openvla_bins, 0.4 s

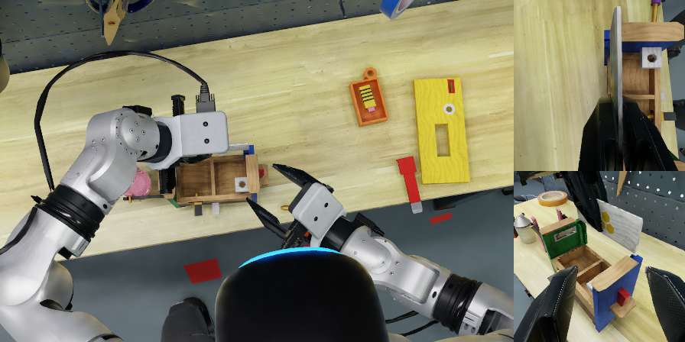R 13 20 902, -77 -53 34, 60 -78 15, 52. L -67 -27 920, 51 7 86, 8 99 -13, 4. Camera 1029, 0 -17 -99

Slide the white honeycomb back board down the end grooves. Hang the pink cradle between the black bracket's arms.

128 128 127 128 128 128 162 127 129 135 124 129 129 0
